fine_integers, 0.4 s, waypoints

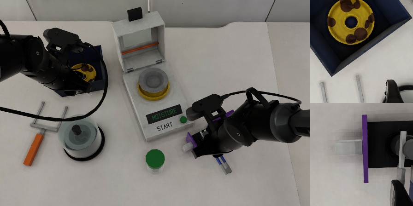R 250 -131 53, 13 8 -99, 46 -89 -1, 15. L 367 205 141, 32 -13 -94, -38 -93 0, 31. Camera 3 7 713, 49 1 -87, 1 -100 0
24964,-13056,5279,-29976,-7283,-2202,1470,36715,20504,14140,29744,-5797,5263,3127

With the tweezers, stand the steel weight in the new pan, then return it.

24957,-13051,3943,-29951,-7369,-2166,800,36719,20516,14123,29746,-5806,5263,3216
